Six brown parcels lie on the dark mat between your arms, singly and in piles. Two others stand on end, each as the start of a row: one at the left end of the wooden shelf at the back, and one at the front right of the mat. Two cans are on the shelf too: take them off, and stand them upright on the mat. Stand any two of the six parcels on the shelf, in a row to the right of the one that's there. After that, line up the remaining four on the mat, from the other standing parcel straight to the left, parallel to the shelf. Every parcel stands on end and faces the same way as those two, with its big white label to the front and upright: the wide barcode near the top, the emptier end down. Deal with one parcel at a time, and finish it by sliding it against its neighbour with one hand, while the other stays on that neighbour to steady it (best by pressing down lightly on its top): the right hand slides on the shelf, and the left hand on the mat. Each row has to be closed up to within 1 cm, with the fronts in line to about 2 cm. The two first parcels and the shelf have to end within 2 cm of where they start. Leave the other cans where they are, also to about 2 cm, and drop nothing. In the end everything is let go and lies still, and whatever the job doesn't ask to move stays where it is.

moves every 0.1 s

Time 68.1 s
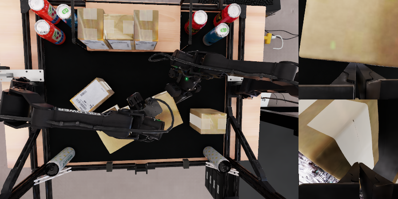C596 R538665231465557425578562510000 L513667221542591502548479415000

R498482500501498505500 L503481503505502495500
R498491500501499503500 L503489503503501497500
R498495500 L504493503
R499498500 L503497503
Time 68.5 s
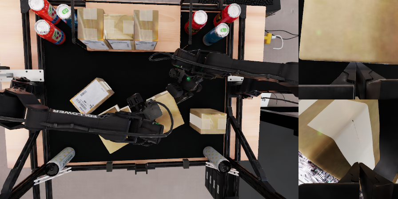C596 R538662231465556425576564512000 L513664220544590503545481413000

R498498500 L503496503
R498498499 L503497502
R498497499 L503498503
R498497500 L503498503
R498498500 L503497504
R498498500 L503498503
R499498499 L503498504
R499498499 L503497503
R498492500501499503500 L503491503503501496500
R498486500502497506500 L503485502507502493500
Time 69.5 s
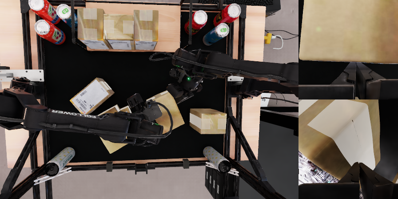C596 R538661231464557426575565513000 L514662220546589505544482412000

R499476500506493514500 L505475499518506487500
R499469500509490521500 L507469496528508482500
R500470500511488526500 L509470496536508482500
R500475500512487527500 L511474494538506484500
